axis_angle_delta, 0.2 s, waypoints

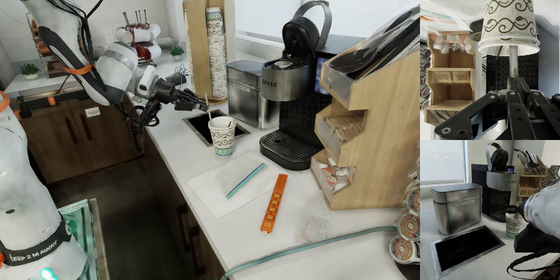R 500 177 175, 75 -53 -39, 57 82 -1, 8. Camera 204 -545 500, 34 80 -50, 90 -43 -9

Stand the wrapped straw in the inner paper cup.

position: 0.0 0.0 0.0; rotation: 0.48 -0.78 -0.40 0.1; gripper: 1.0
